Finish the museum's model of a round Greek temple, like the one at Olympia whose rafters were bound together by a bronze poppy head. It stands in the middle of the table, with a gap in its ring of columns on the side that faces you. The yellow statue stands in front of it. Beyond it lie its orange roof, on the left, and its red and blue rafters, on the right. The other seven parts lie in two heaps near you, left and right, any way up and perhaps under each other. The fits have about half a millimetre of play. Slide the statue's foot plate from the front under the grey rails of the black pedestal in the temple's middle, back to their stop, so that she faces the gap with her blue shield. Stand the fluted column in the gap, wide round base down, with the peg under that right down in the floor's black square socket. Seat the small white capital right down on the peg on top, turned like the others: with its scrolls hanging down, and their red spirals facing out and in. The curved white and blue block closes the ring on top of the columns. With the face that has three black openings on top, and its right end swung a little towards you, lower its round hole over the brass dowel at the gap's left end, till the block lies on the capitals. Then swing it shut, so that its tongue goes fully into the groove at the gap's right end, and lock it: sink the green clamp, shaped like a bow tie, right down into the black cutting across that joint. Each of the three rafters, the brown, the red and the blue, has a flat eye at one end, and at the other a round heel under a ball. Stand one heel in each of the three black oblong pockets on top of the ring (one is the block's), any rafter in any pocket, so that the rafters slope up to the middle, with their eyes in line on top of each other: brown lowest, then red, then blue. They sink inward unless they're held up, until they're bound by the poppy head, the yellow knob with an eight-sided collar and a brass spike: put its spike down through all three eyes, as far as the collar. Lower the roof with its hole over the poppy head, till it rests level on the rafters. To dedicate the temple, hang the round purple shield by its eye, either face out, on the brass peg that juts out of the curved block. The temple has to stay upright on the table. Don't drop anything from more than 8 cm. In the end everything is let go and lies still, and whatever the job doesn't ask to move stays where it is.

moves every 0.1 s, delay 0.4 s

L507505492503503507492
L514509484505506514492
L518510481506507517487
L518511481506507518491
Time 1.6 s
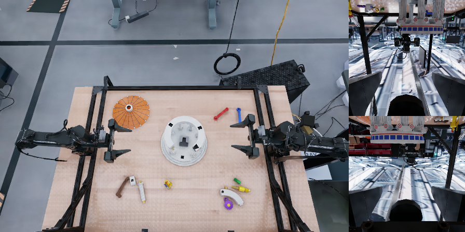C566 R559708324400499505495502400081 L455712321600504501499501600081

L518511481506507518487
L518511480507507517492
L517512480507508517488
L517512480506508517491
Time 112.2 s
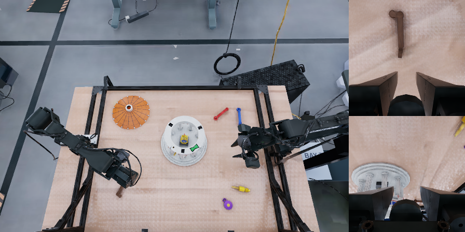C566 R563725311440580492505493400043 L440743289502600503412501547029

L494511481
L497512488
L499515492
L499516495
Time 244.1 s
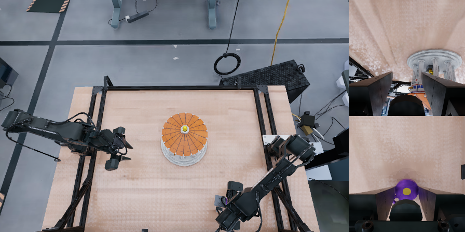C566 R560754258500600500480500402037 L454726309567573487506512599045

R492488503499496506490 L511501491496498494500
R491492503499496507490 L511501490495498494505
R491495502498496507490 L511500490495498494505
R491497503498496507490 L512500490495498494500
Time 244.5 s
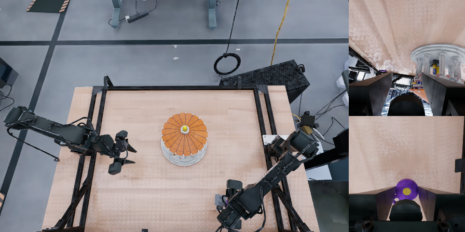C566 R557749259493600497485496401037 L459726305573567487503516599045

R491496503498496507490 L512500490495498494500
R493497503499496506490 L510500491496498494500
R492498503499496506490 L510500491495498495500
R491497503499496507490 L511501491494499495500
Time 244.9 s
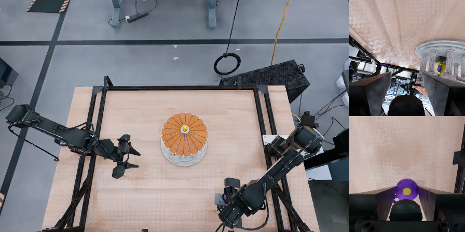C566 R554746260484599494491492401037 L463726301579560484503523597050

R490497503499496508490 L511500490494499494500
R490497503499497508490 L511500490494498494500
R492498503500497506490 L509501491495499495500
R492498503500497506490 L509500492495499495500
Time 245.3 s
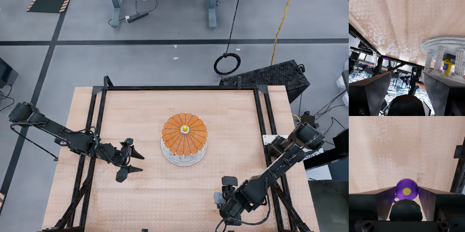C566 R550745261476597491497490401037 L468726298584552483502529596050

R491497503500497508490 L510500492494499495500
R489497504500497509490 L511500490493499495500
R490497504500497508490 L512501490493499495500
R492498503500497506490 L508501492495499496500
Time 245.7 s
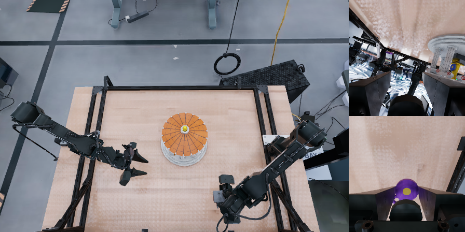C566 R547744262467594489503489401037 L472727294588544481503535593050

R492498503500497506490 L508500493495499496500
R491498503500497508490 L510501492494499496500
R490497504501498509490 L511500490492500495500
R489496504501498509490 L511499490492500494500
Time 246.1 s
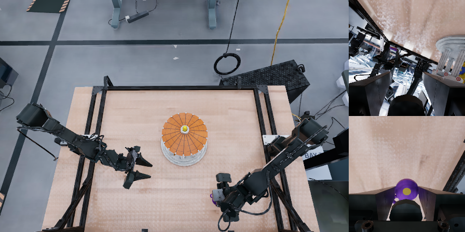C566 R543743263458590487508489401037 L476727290591536478504544590050

R493498502500498506490 L508500493495500496500
R493498503501498506490 L508500493495500497500
R491498503501498507490 L510500492493500497500
R489496504501498508490 L512500491492500496500
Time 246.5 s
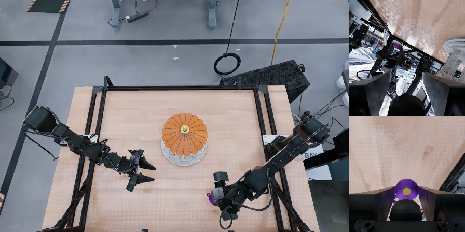C566 R539741264449585486513491401037 L480727287593528476506552585050

R490497504501498508490 L512499490492500495500
R492498503501498507490 L509499492494500496500
R493498502501499506490 L509500494496500498500
R494497502501499505490 L512501494
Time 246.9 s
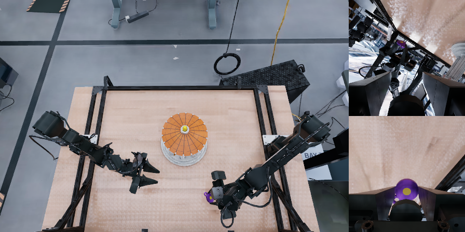C566 R536741265441579485517493402037 L484727284594521475508558581050

R494498503502500505490 L514502494498500499500
R494498502502499505490 L514501494498500498500
R494498503501499505490 L514499494497500498500
R494499503501499505490 L514500493497501498500
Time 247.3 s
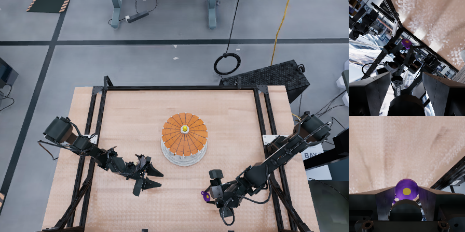C566 R533740266435574484519496402037 L488728281595517474511563577050

R494499502501499505490 L514500494
R496499502501500504490 L510500496
R492498503502500506490 L504500498
R488497504503500509490
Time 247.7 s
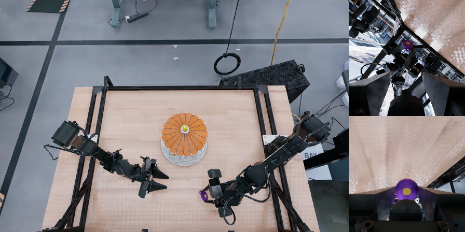C566 R530739267430570485520499402037 L494728279595514473512565575050

R486496505503499511490
R490498505502500508490
R490497505502501508490
R488496504503501510490
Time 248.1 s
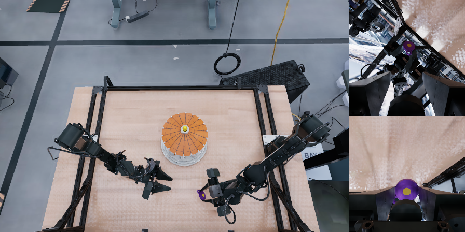C566 R527737268424563486521503402037 L496728278595513473513566574050

R486496505504501511490
R489497504504500508490
R490497504503501508490
R489497505503502509490
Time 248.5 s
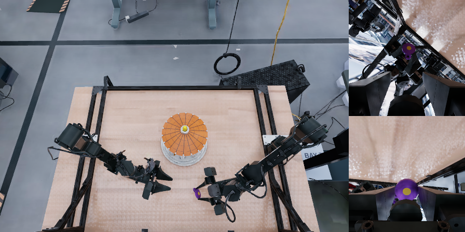C566 R522736270416553488520509402037 L496728278595513473513566574050

R488497505504502509490
R489497504503501508490
R490498504503502507490
R491497504503502507490
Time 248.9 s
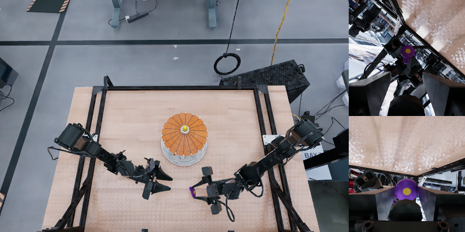C566 R517734271410542491517516403037 L496728278595513473513566574050

R491497504503503506490
R492498504503502505490
R492497503502502505490
R494498503501502505490
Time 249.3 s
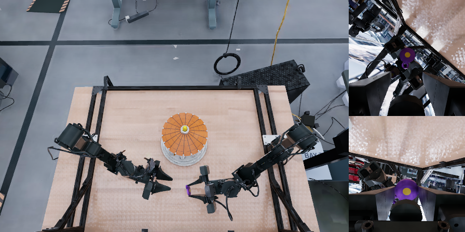C566 R513733273406533495513522403037 L496728278595513473513566574050

R495498502501501503490
R496499502502501503490
R496499502502501503490
R496499502502502503490
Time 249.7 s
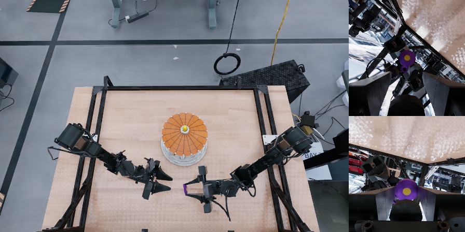C566 R510732274404526498509525404037 L496728278595513473513566574050

R495499502501502503490
R495499502501502503490
R495498502502502503490
R495499502502502503490
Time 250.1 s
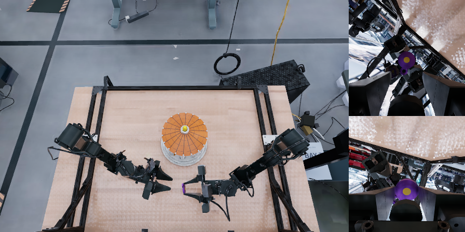C566 R508731274403523500507528404037 L496728278595513473513566574050

R496499502502501503490
R496499502501501503490
R496500502501501503490
R495498502501501503490
